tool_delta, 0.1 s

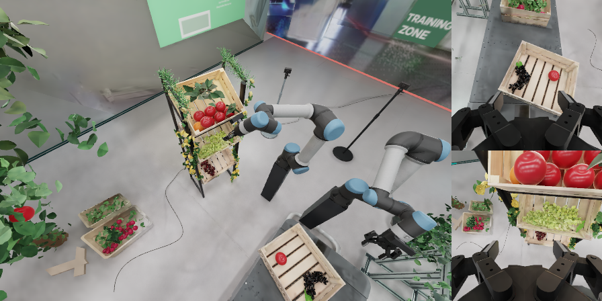R 21 759 698, -52 78 34, 66 12 74, 85. L 774 1017 107, -46 82 -35, -76 -15 64, 85. Camera 1559, 0 79 61, 100 0 0

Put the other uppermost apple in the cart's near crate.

R573506513496504508501 L500500500500500500501
